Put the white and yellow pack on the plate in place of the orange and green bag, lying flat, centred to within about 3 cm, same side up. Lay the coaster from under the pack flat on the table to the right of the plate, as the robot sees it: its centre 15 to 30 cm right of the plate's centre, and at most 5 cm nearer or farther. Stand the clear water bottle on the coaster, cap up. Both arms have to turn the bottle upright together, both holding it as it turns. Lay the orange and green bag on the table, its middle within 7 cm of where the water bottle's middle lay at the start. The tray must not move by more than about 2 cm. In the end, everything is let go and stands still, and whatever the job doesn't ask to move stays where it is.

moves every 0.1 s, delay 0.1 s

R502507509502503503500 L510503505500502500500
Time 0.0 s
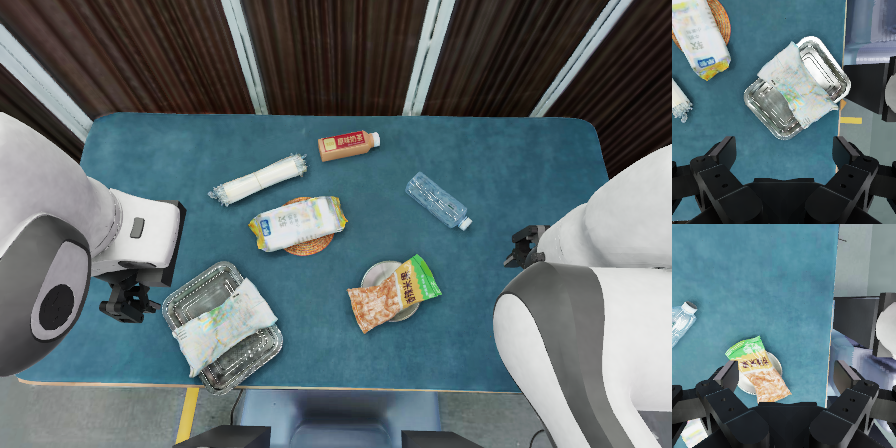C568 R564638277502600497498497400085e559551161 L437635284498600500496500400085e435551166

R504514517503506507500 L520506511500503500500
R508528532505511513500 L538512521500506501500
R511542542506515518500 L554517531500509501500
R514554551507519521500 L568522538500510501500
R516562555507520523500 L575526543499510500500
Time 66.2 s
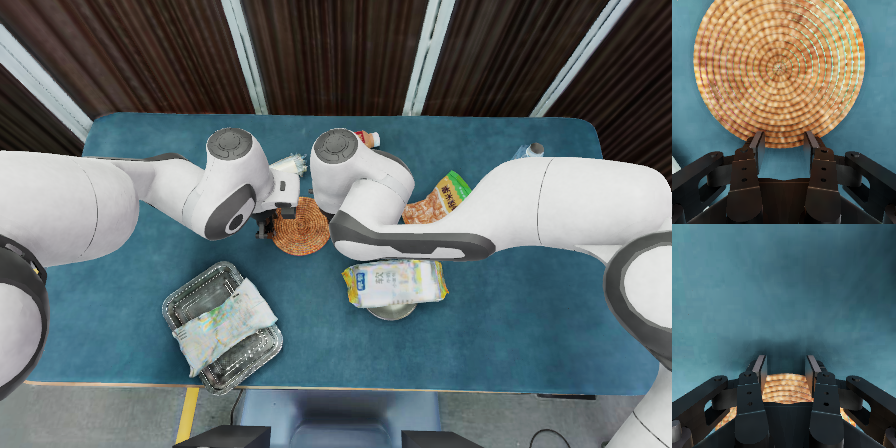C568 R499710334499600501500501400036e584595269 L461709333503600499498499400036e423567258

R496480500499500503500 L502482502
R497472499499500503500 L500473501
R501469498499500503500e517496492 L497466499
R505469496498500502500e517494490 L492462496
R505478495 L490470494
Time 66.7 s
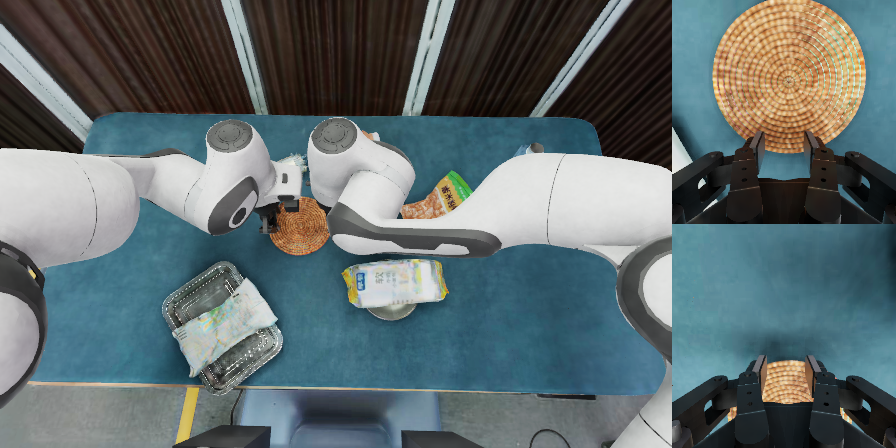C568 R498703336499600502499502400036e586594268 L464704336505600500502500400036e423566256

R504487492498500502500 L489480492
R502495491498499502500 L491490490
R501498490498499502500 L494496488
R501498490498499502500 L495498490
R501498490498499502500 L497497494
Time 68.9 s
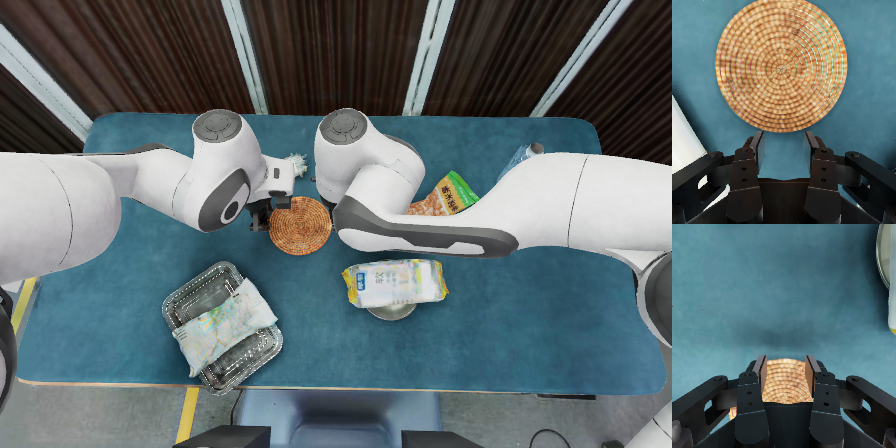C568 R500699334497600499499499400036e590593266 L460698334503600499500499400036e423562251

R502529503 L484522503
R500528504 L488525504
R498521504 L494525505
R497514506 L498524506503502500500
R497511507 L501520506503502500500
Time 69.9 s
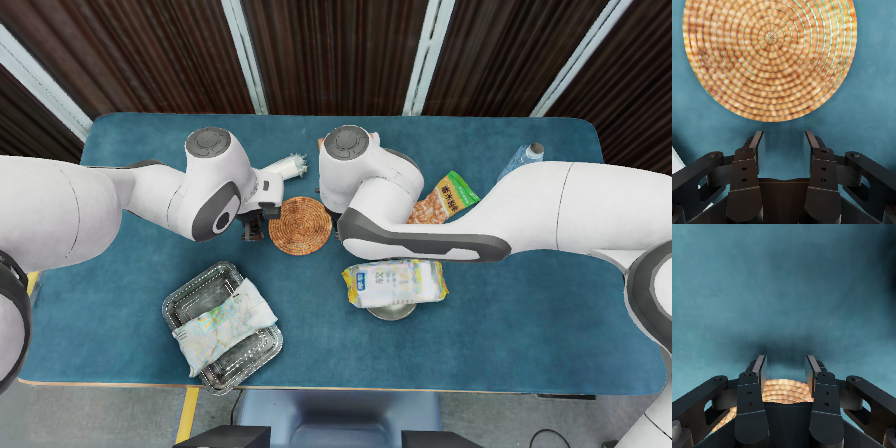C568 R501709332497600499501499400036e590597268 L454709332504600497500497400036e421566256

R499511507 L502511510504500500500
R499510507 L502512510504500500500
R499508507 L502510509503500500500
R500507507 L502508509
R500507507 L502507508
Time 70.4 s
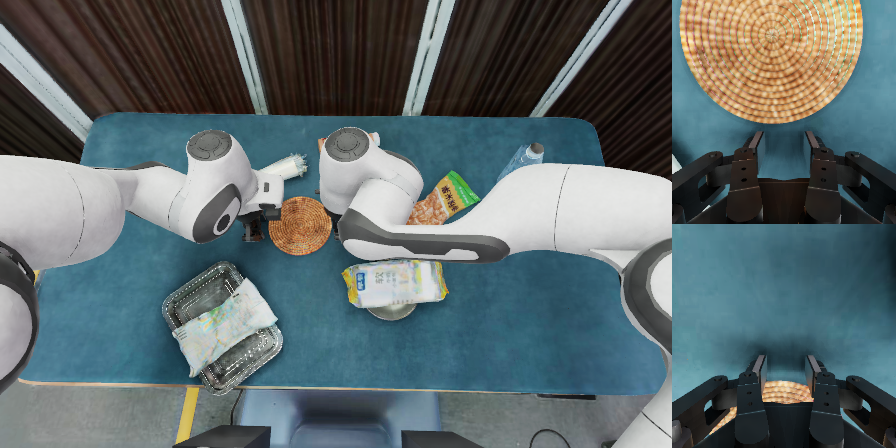C568 R501710332496600498501498400036e590599268 L454710332504600497500497400036e421567257

R500507507 L502507508
R499507505 L502507508
R499506504 L502507508
R499505503 L502507508
R499506503 L502506507
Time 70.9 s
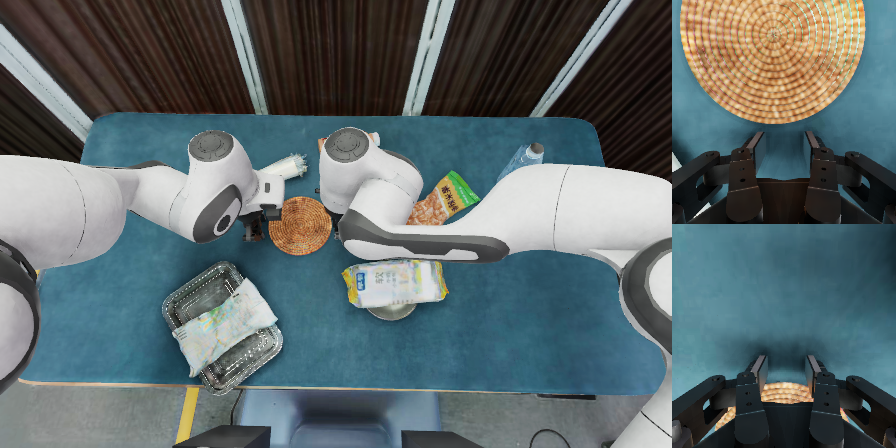C568 R501710333497600500500500400036e590599269 L454711332503600498500498400036e421567257

R499506503 L502506507
R499506503 L502506506
R499506503 L502506506
R499506503 L502506506
R499506503 L502506506
R499506503 L502506506
R499506503 L502506506
R499506503 L502506506
R499506503 L502506506
R497504503 L504504506
R495502503 L506502506
R493502503 L508502506
R491502503 L510502506
R489502502 L512502506
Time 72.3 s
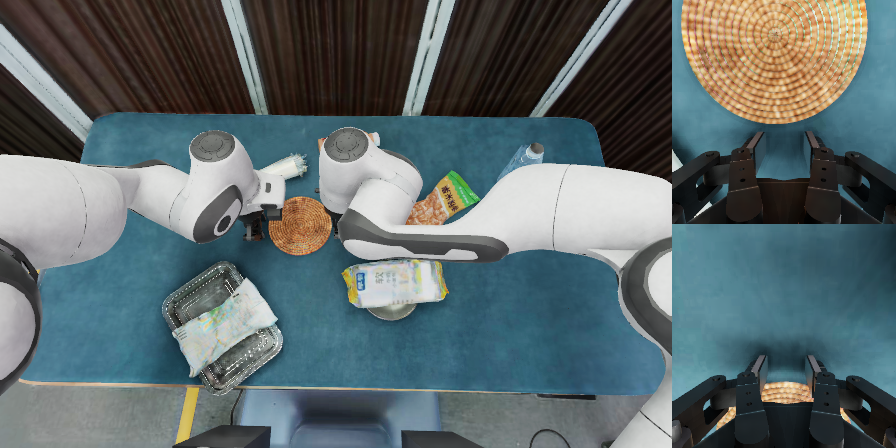C568 R500710334497600500500500400036e590600269 L454711333503600498500498400036e421567257

R488502501 L513502504
R488502500e498512505 L513502502
R489502500e498512505 L513502500
R489502499 L513502499
R487502499 L514502498
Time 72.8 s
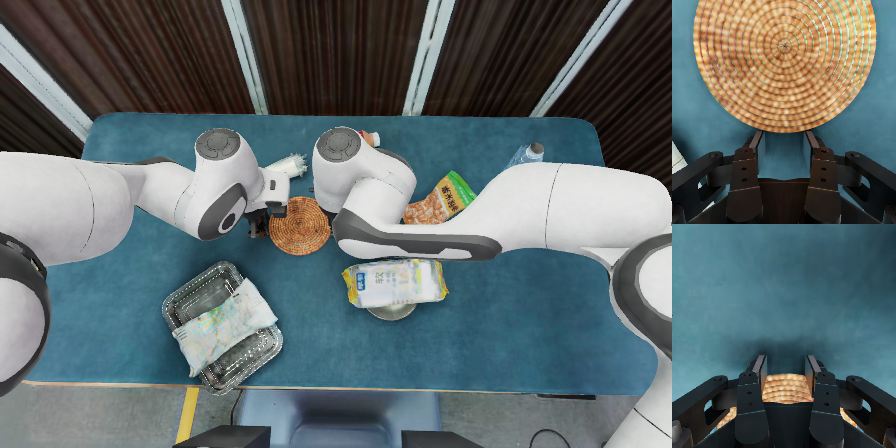C568 R498710335498600501500501400036e589601270 L456711334503600500500500400036e422568258

R487502499 L514502498
R487502499 L514502498
R487496499 L513496498
R487490499 L514490498
R487480499 L513480498
R487470499 L513470498
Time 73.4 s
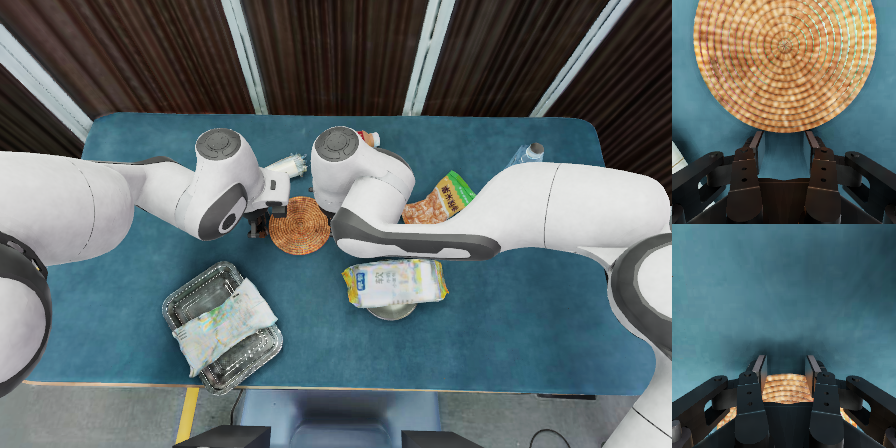C568 R499710335499600500500500400036e589601270 L456710335503600500500500400036e422568258

R489464498e507494495 L511463496
R491461496499500503500e509491493 L508458494
R491469494499500503500 L508465492
R491479491498499503500 L508475489
R491488488498499503500 L508484487
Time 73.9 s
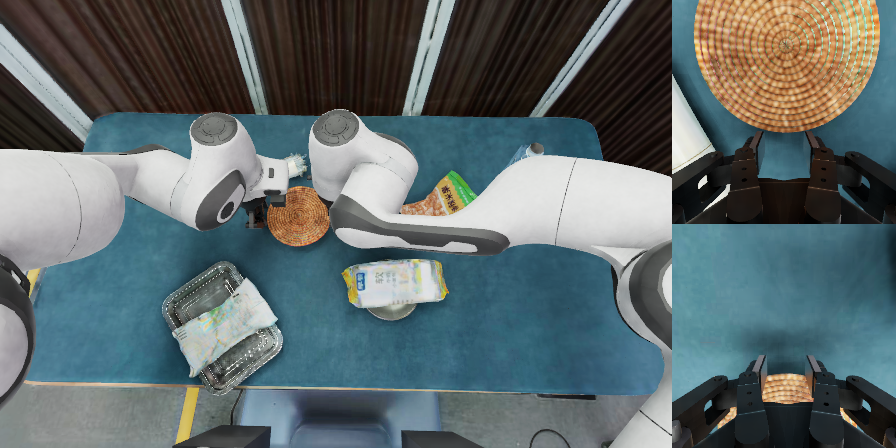C568 R499701337499600502499502400036e590600269 L456702338502600502501501400036e423564254

R491492487497499502500 L509490485498501499500
R491493487497499502500 L509492485498501498500
R491493487497499503500 L509492485498501498500
R491492490498499503500 L508491488
R491493493499499503500 L508492492
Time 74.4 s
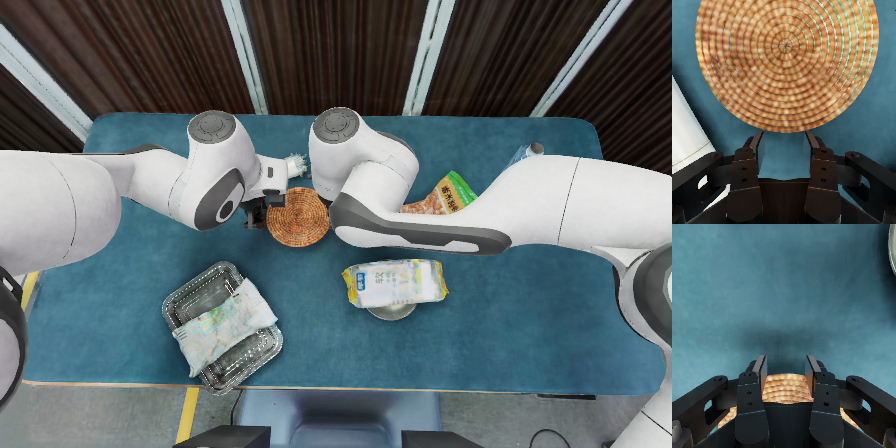C568 R498700335499600500498500400036e591599268 L456700335503600500501500400036e423563253

R492494495 L509494494
R492495496 L509496495
R492495496 L509497495
R492495496 L509497496
R492495497 L509497496
R492494497 L509497496
R492494497 L509497496
R492494497 L509497496
R492494497 L509497496
R492494497 L509497496
R492494497 L509497496
R499494497 L520497497
R506494498 L530497498
R523494499 L547497499499501499500
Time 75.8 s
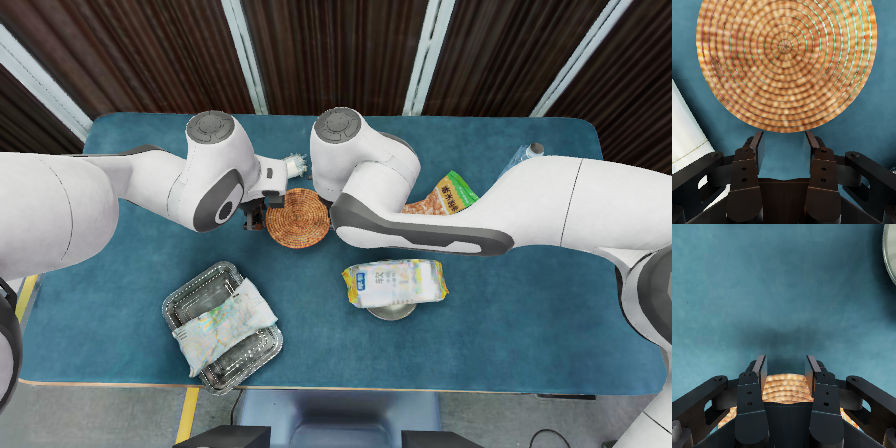C568 R499700335498600499498499400036e593599267 L457700335503600500500500400036e425562252

R537494500 L561497501
R553493502501500502500 L577498503499501499500
R563493503 L588500505
R569492502 L593503506498501499500
R569492501502500502500 L594506506
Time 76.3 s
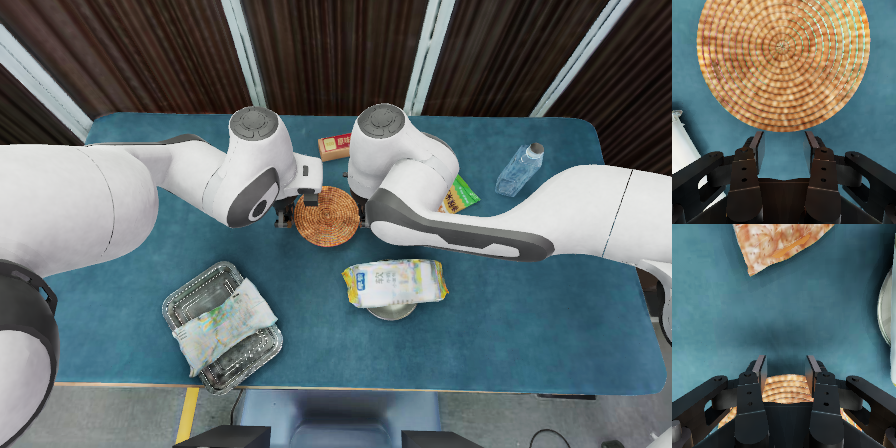C568 R518701336499600498497498400036e602598261 L476697336503600501499501400036e431563254

R568492499503500503500 L592508506498501499500
R565492498503500503500 L591509507
R564492496503499503500 L589510506499501499500
R563492495503499502500 L589510505
R563492492503499502500 L589510502
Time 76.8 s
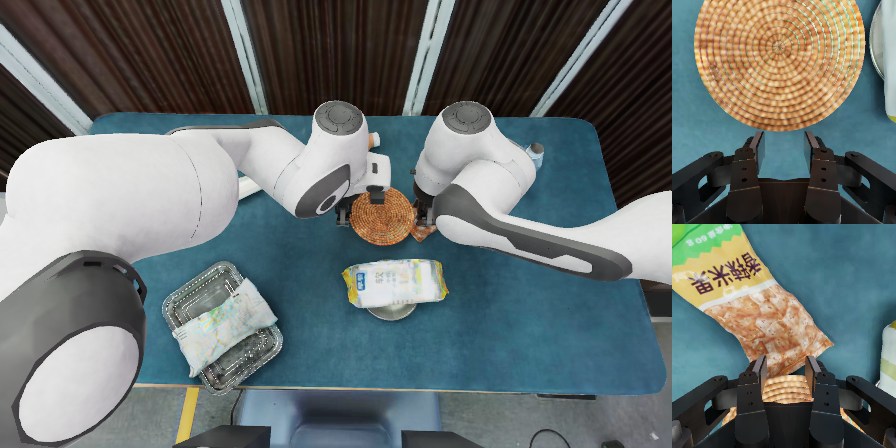C568 R550700337498600497495497400036e617596248 L507697336504600500496500400036e443569260

R563493490503499502500 L589510501500501500500
R562493486503500502500 L589509497
R562494482503500502500 L588508495
R560494476503499502500 L587508489501501501500
R558495472503499502500 L585508485
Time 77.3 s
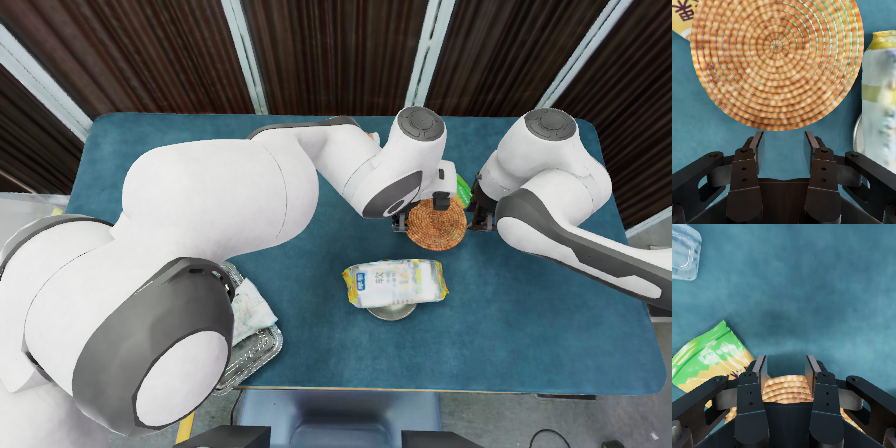C568 R579700333499600498492498400036e627594232 L536697332504600498494498400036e457577263

R554495464502499502500 L582507478
R551496458502499502500 L579507473502500500500
R542496448502499502500 L571506463
R536496441502499502500e500476437 L564505456502501500500
R523496433e494473434 L552504448
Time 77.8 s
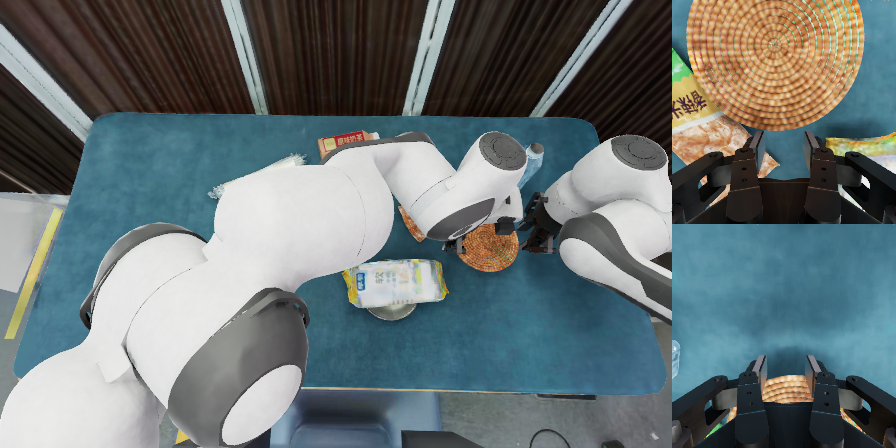C568 R608699317497600498490498400036e633591210 L565699316503600497492497400036e472583261

R514497427502499501500 L544503444
R502502431 L532507448503500499500
R493508438 L522510452503500499500
R485517459 L514515471504500498500
R481523478 L509518487505500497500
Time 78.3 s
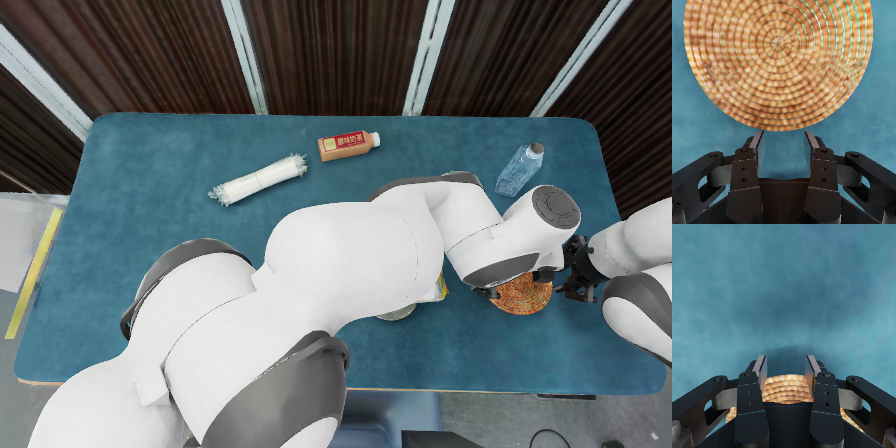C568 R618700296497600499489499401036e632586191 L575702297501600495491495401036e479584257

R480524493 L508517500505500497500
R482524499 L509517506505500497500
R484523501 L511516507505500497500
R486522502 L512517506504500497500
R488517503 L513513505504499497500
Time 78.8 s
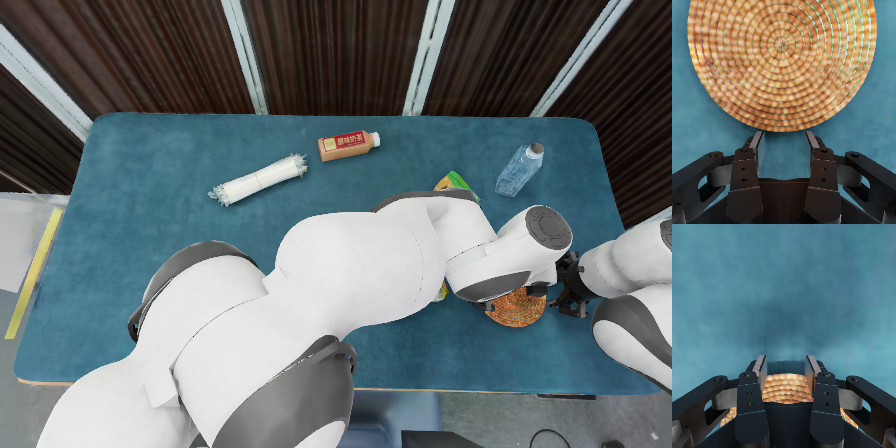C568 R616706291498600499492499400036e632586189 L574708294500600496491496401036e480585256

R489512504 L514508505504499497500
R496507504 L508503507504500497500
R502504504502502501500 L502500508505500497500
R506500504 L498495508504500497500
R508496502 L493490508504500497500
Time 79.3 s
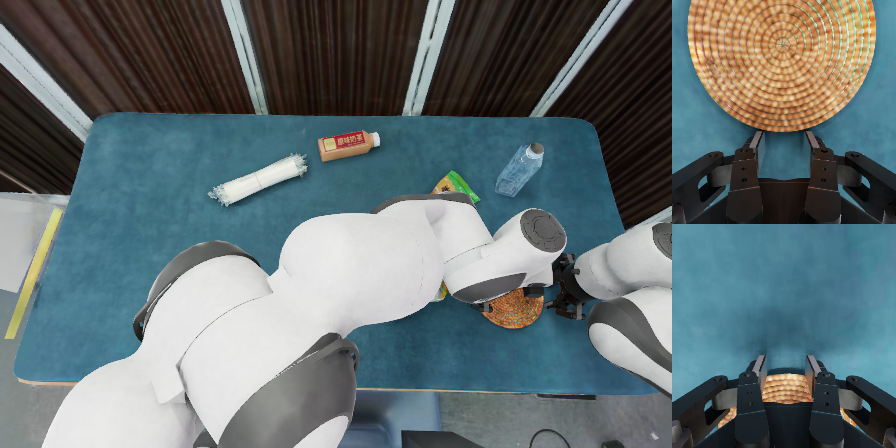C568 R616708291498600499492499400036e632587190 L574710294501600496491496400036e480585256

R507483501 L492473508504500498500
R506470499 L491458508504500499500
R506450498 L486436507503500500500
R506436495 L480421505
R503431505498500499500 L458420502
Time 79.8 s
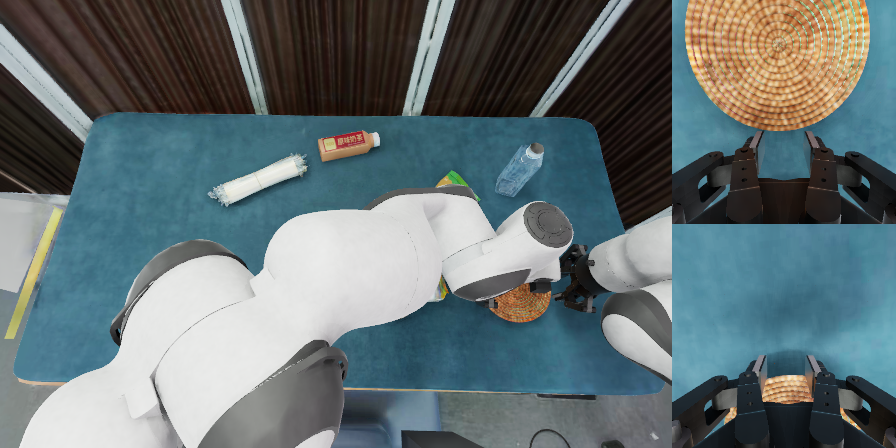C568 R617699295495600503489502401036e631585187 L574700296504600498492498400036e477579254

R500432516497502498500 L438427501
R497442532496503497500 L416442500
R498448545495505496500 L401454500502500503500
R499453556495507496500 L395461499502500503500
R499454562494509495500 L395463498502500502500
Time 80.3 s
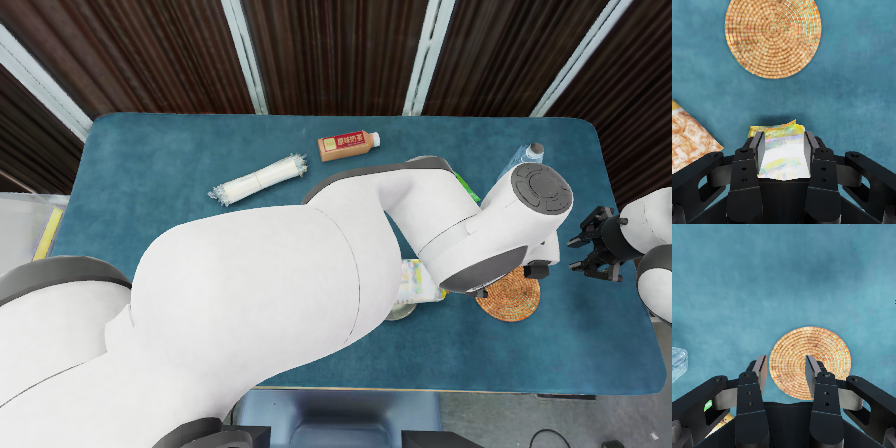C568 R613672308493600505485504401036e626578191 L554675296505600497491497400036e461559241

R500460568495509495500e484480572 L401464497503500501500
R500465571495510495500 L406464497504500501500
R502479575495510494500 L421469497505500501500
R503489578495511494500 L434473497505500501500
R503497576495511495500 L456482497504500502500
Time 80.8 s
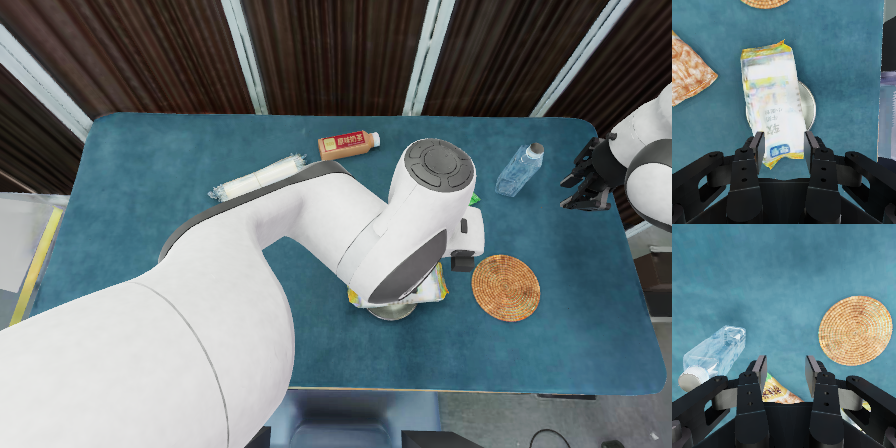C568 R608661332495600504477502403036e623576212 L527665295505600496491497400036e451548223

R503501573496510496500 L472489498503500502500
R505501560496509497500 L483494500
R507502550497508498500 L489497501
R509502531497506500500 L491498502
R511503516498504500500 L492497502
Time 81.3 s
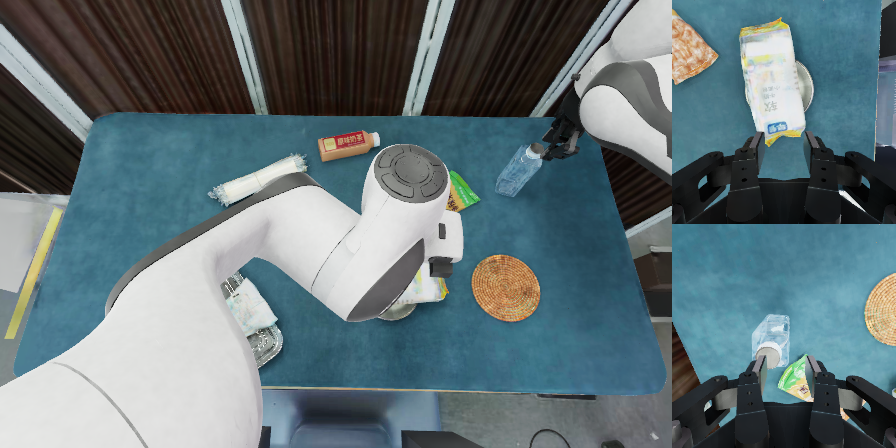C568 R604661356500600502469502405036e616580236 L520662293503600499491499400036e449545213

R512502506498503500500 L494497502
R512501501498503500500 L496497501
R511500500 L499498500
R510500500
R507500500
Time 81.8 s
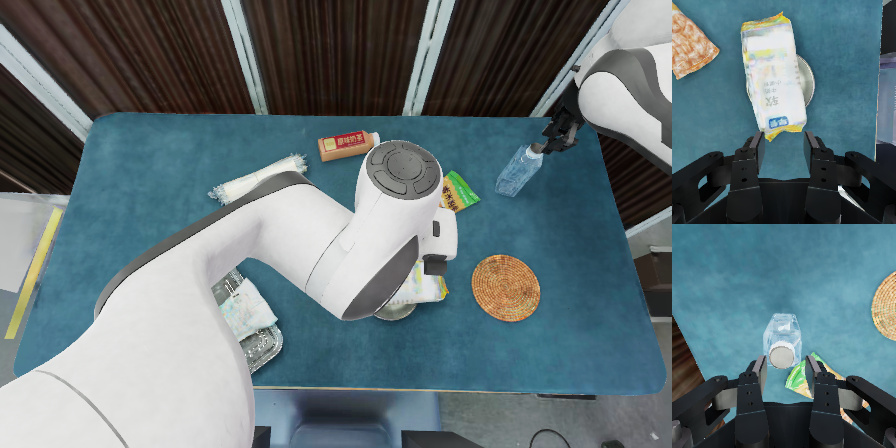C568 R606661359499600500467500406036e615582240 L518661294503600499492500400036e448545212

R504501501
hold
hold
hold
hold
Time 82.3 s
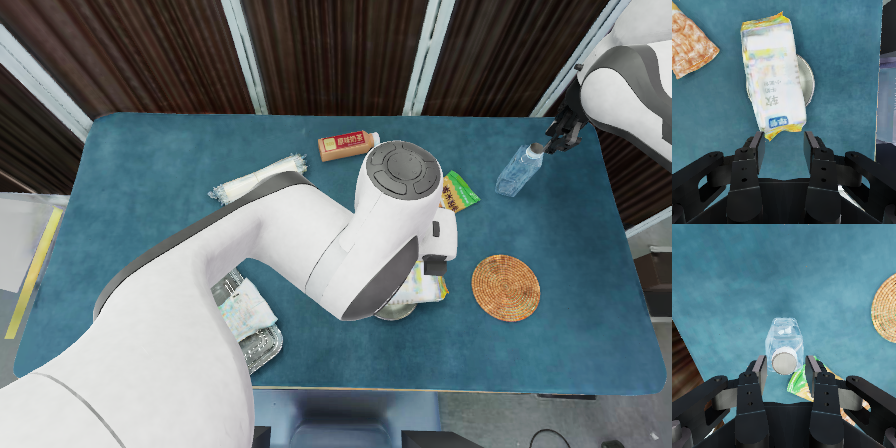C568 R607662359500600499466499406036e615583241 L518661294503600499492500400036e448545212

hold
hold
R499510500500500500540 L501501500500500499540
R498521501500500500540 L501501500500500499540
R497533501501501500540 L501501500500501500540
R496542503501501500538 L501500501500501500537
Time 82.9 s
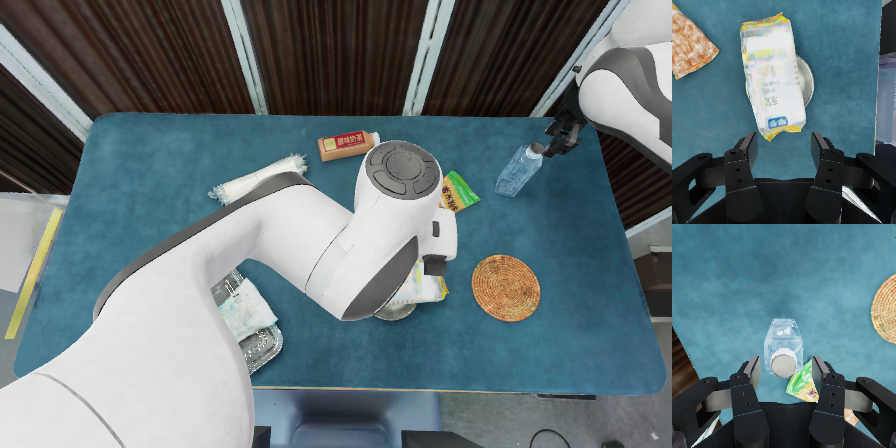C568 R607664359500600498466498406051e615584241 L518661294503600499492499400053e448545212

R496545504502500499529 L501500501500501500528
R497545503503500499521 L501500501500500500519
R497540503503500499512 L501500501500500500509
R498534503503500499500
R499521502503499499500
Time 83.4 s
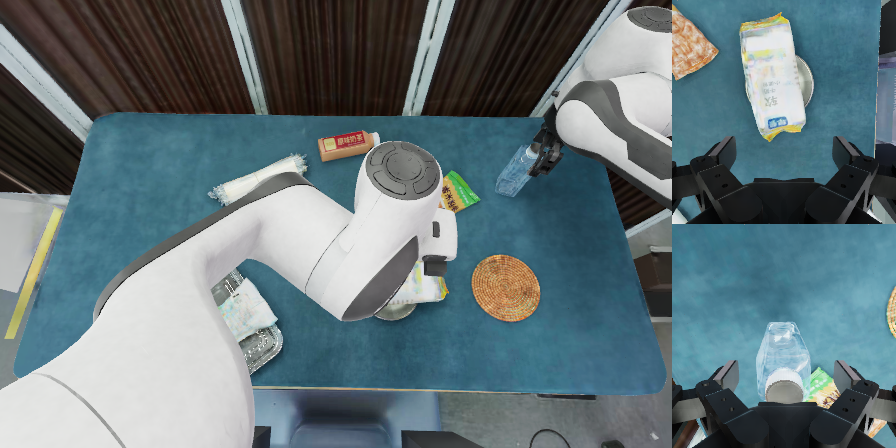C568 R606679359499600497465497406085e617589244 L518661293503600499491499400085e448545212

R499511503503499499500
R499503503504499498500
R500499503504499498500
R500499502503500498500
R500499501503500498500
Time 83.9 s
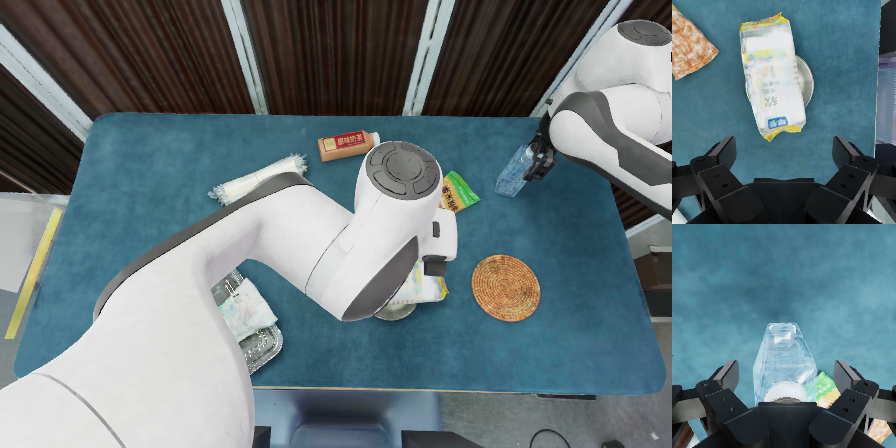C568 R606683359498600498465497406085e618592245 L518661293503600499491499400085e448545212

R499500500502500498500
hold
R500499497
R502498497
R503497497
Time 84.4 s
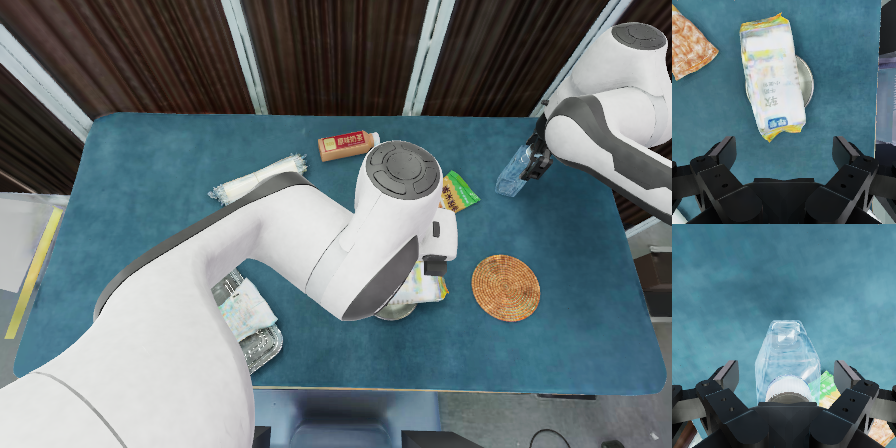C568 R605684360499600500465499406085e618591245 L518661294503600499491499400085e448545212

R503497498
R501497499
R499498500
R498499500
hold
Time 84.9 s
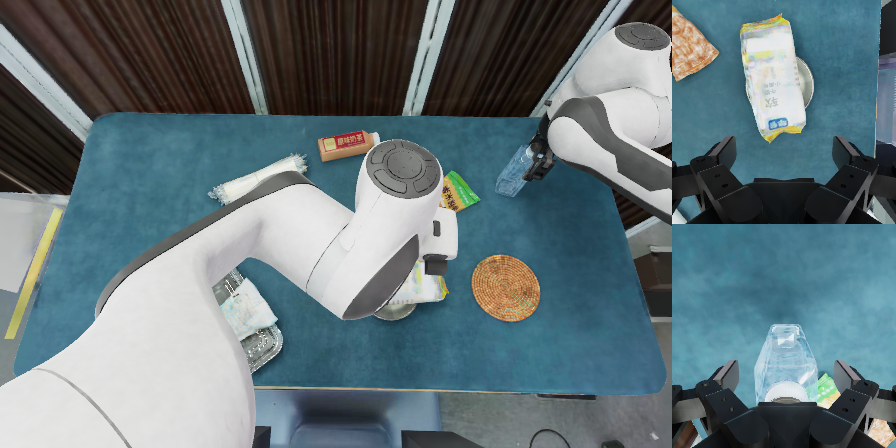C568 R606683360500600500465500406085e618591244 L518661294504600499491499400085e449545212

hold
hold
hold
R499500501500500501460
R499500501500500501460
R499500501500500501460
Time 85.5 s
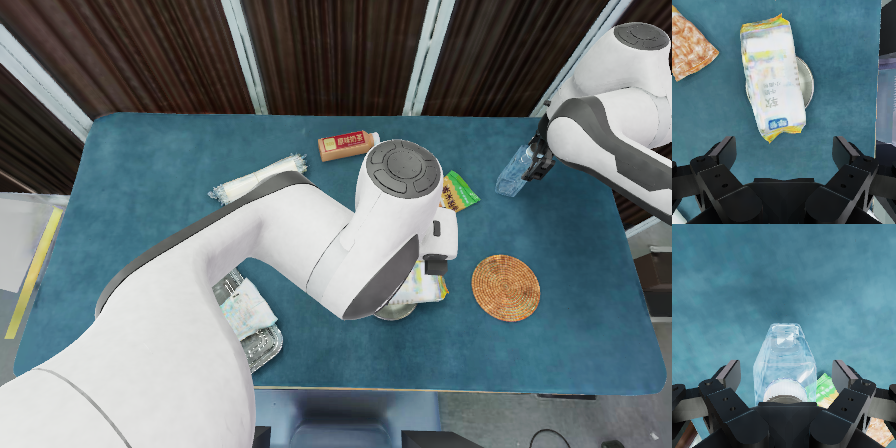C568 R606683359501600500465500406073e618591244 L518661294504600499491499400085e449545212

R500500501500500501460
R500500500500500501460
R500500500500500501460
R500501500500500501460
R500501500500500501460
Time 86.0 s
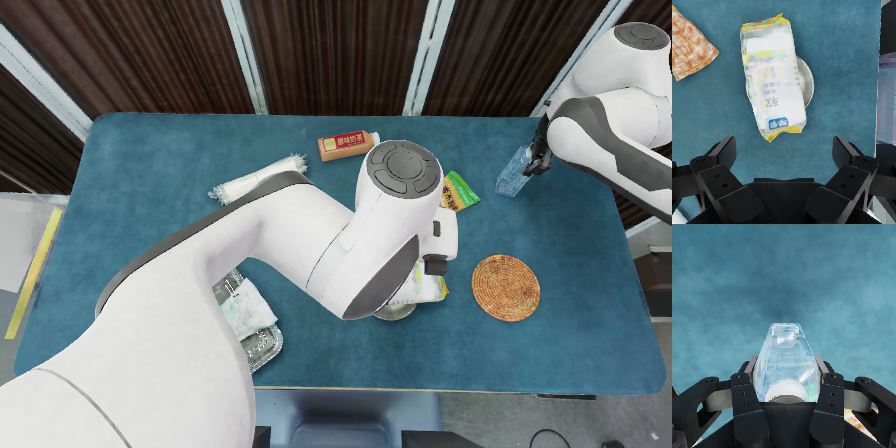C568 R606683360500600500465500406046e618591244 L518661294503600499491499400085e449545212

R500501500500500501460
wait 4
R499489500
R499477499
R497468486
R496461473
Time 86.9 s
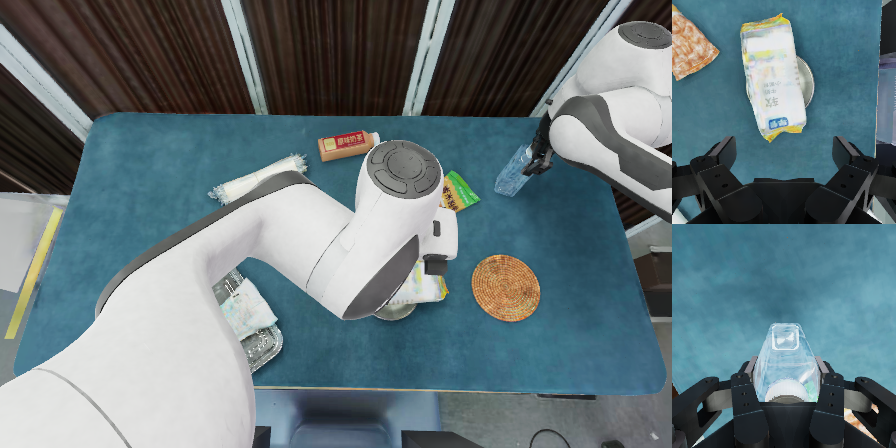C568 R605682360498600500464500407046e618590242 L518661294503600499491499400085e449545212

R494467452
R493477435498498496490
R491486423498499495490
R489493419498500495490
R488496418499501495490
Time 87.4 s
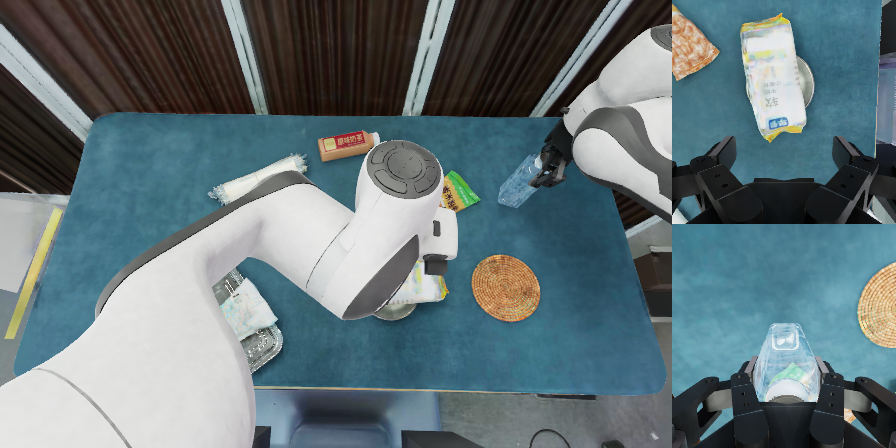C568 R602673342496600500466499406046e622581227 L518661294503600499491499400085e449545212

R488497419500501495490
R488497420500501495490
R488498421500501495490
R488499423499501495490
R488499425499501495490
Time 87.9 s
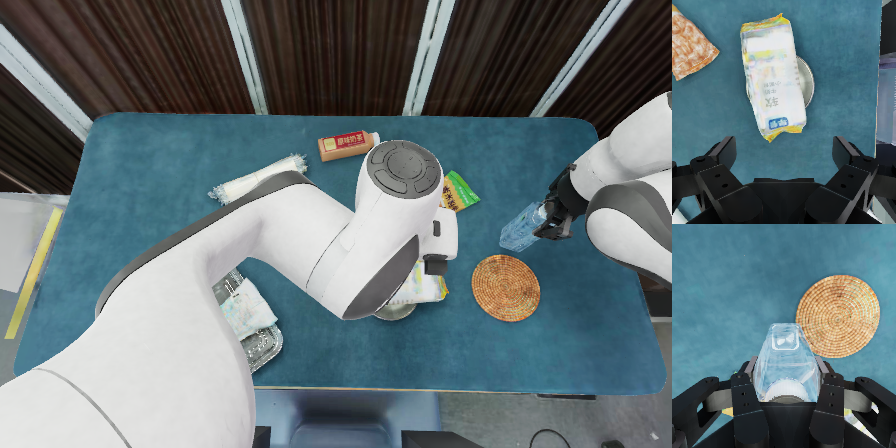C568 R599672317496600500466499406046e622573206 L518661294503600499491499400085e449545212

R490506439500501496490
R492513452500501496490
R496519472501501496490
R499522487501500496490
R501519498501500496490
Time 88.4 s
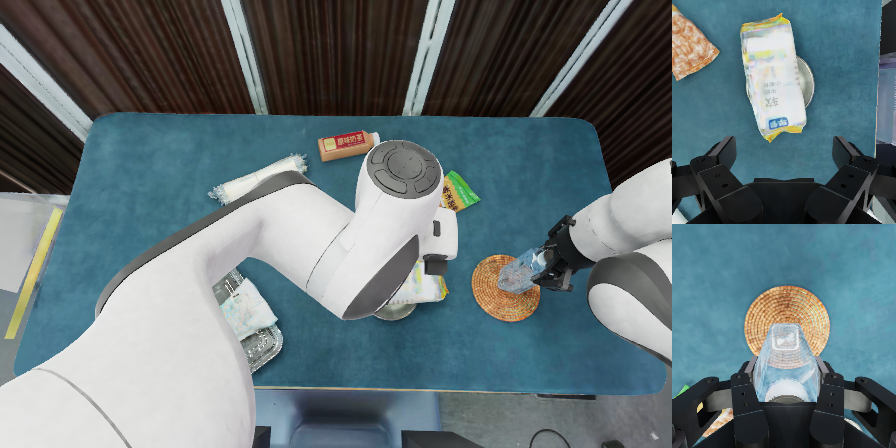C568 R595676297496600499465498406046e620569189 L518661294503600499491499400085e449545212

R504517502501500496490
R505515504501500495490
R505514505501500495490
R504510505501500495490
R504507505501500495490
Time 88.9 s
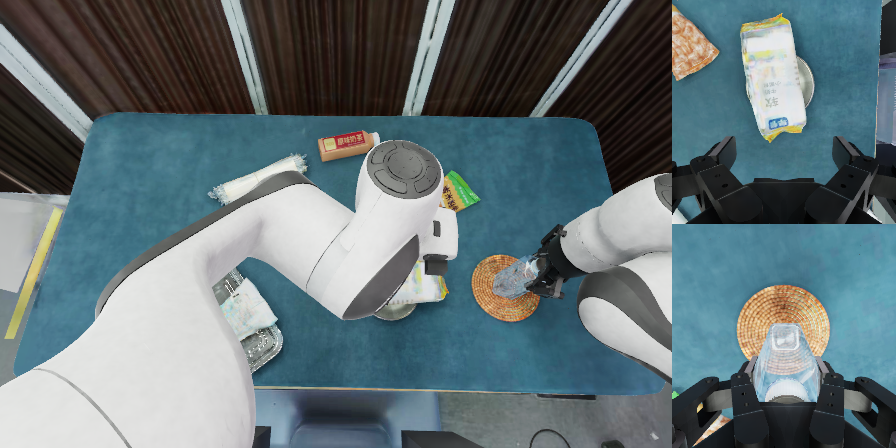C568 R594681296496600499466498406046e620569190 L518661294503600499491499400085e449545212

R504503505501501495490
R505503504501500495490
R505503504501500495490
R505503504500500496490
R505502503500500496490
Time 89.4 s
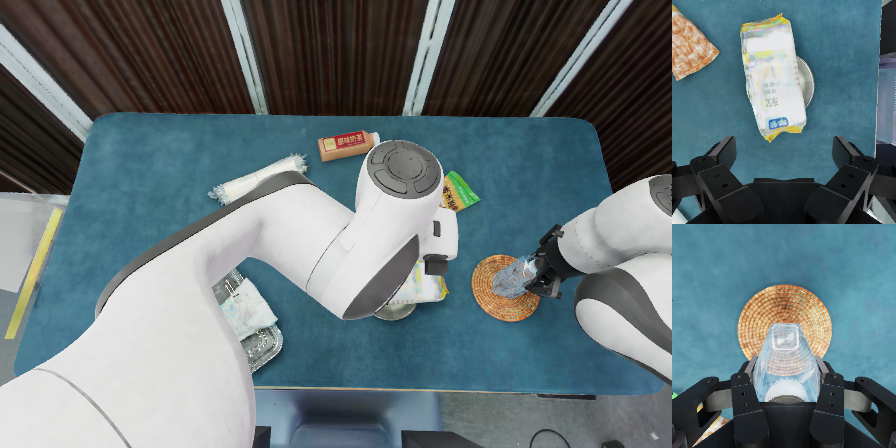C568 R594682297497600500465499406046e620569191 L518661294503600499491499400085e449545212

R505502502500500497490
R505502502
R505502502
R506502502
R506502502
R505502501
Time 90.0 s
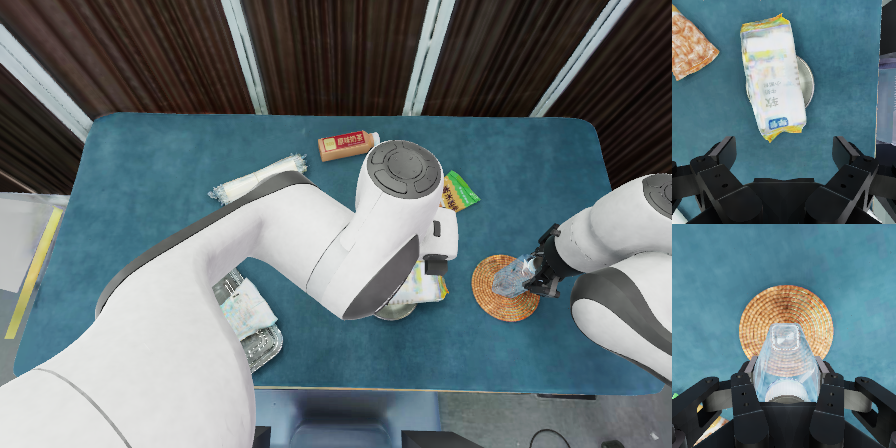C568 R594682297498600500465499406046e619568192 L518661294503600499491499400085e449545212

R505502501
R505502501
R505502501
R505502501
R505502501500500499539
R505502501500500499539
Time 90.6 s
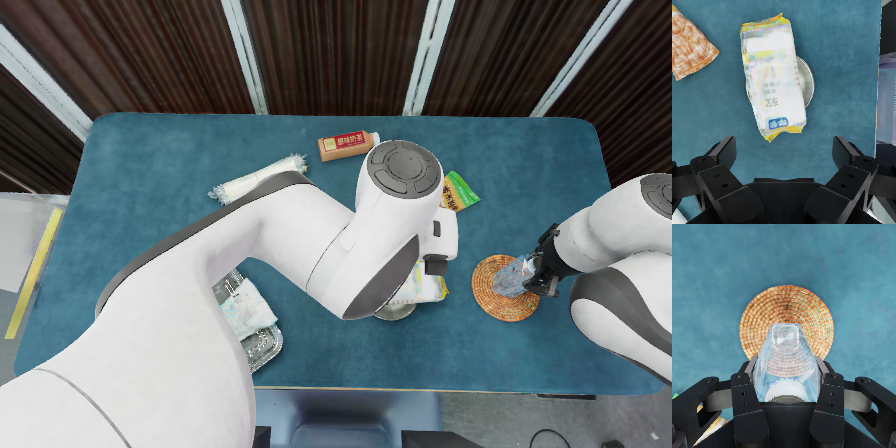C568 R594682297499600500465500406046e619568192 L518661294503600499491499400085e449545212

R505502501500500499539
R503501500499500499532
R500499500499500500524
R498499500499500500515
R498499500499500501506
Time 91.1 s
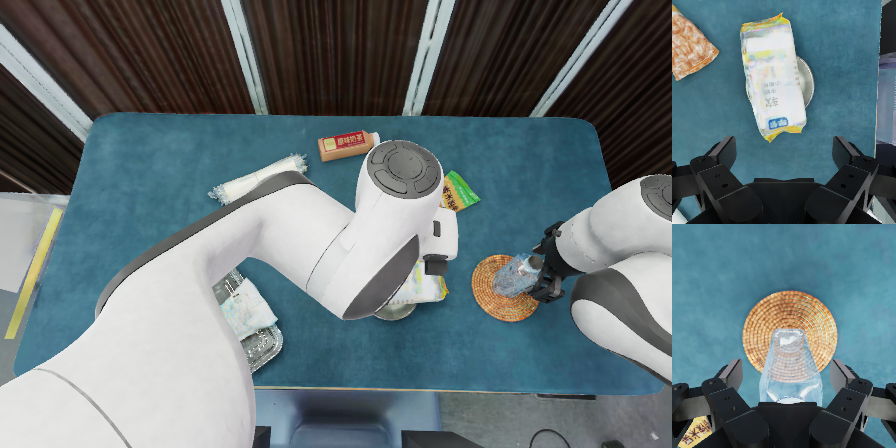C568 R596683297500600501465501406082e619568193 L518661294503600499491499400085e449545212

R498499499
R499499498
R499500498
R499500498
R499500498
R499500498
hold
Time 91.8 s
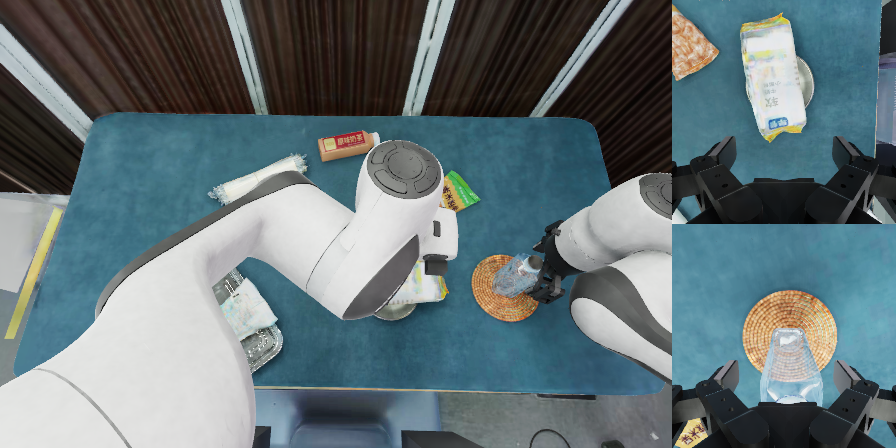C568 R596683297500600500465500406085e619568193 L518661294503600499491499400085e449545212

R499489500
R499479500
R499461500
R500447500
R501441499
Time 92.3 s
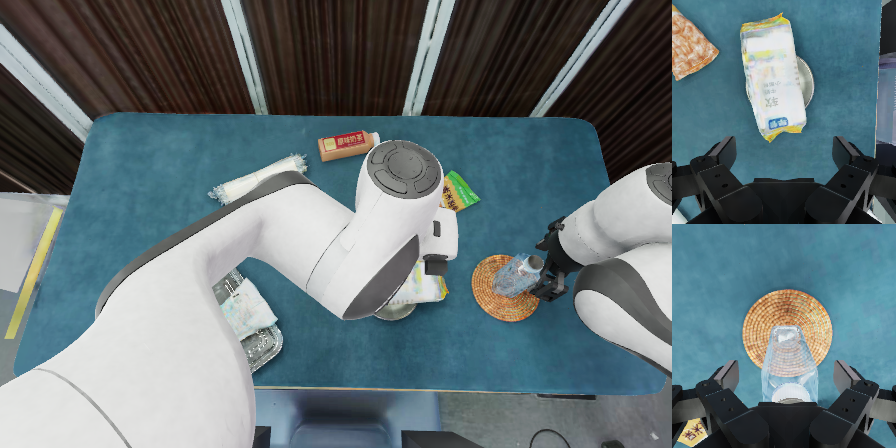C568 R595677298500600498464498407085e618567191 L518661294503600499491499400085e449545212

R502440499502498501500
R502451498502498501500
R502461497502498501500
R501476496502498501500
R501487496
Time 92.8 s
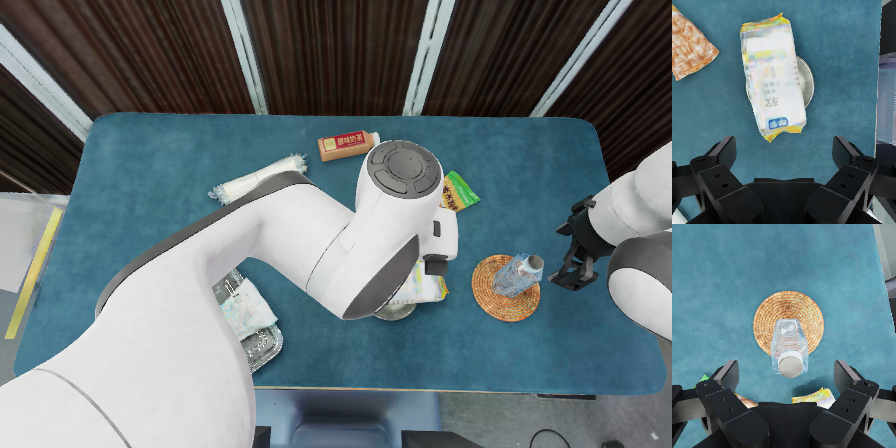C568 R595658298501600499463500407085e616566184 L518661294503600499491499400085e449545212

R501494496
R501497496
R501498497
R501498497
R501498497
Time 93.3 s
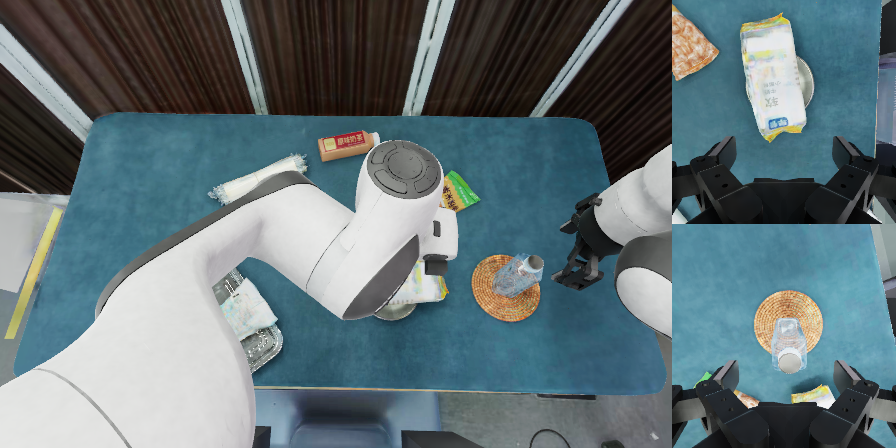C568 R595657298501600500464500407085e616567183 L518661294503600499491499400085e449545212

R500498497
R499500497
R498501498
R498502499
R498502500
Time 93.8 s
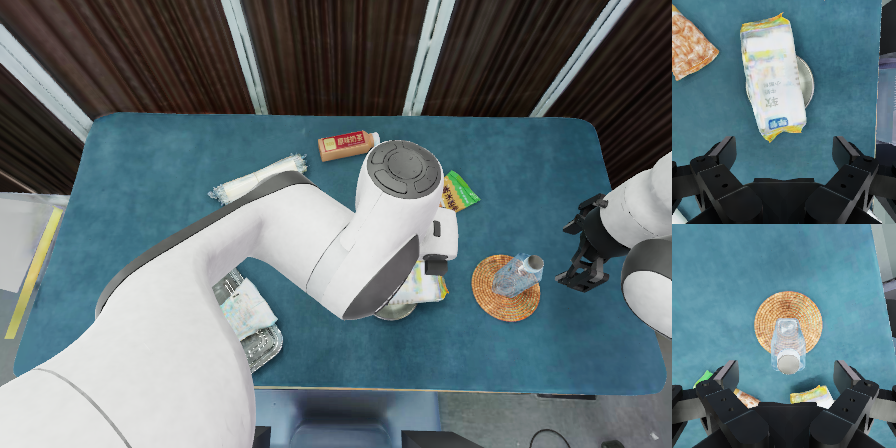C568 R596656297500600500465500406085e616567181 L518661294503600499491499400085e449545212

hold
hold
hold
hold
hold
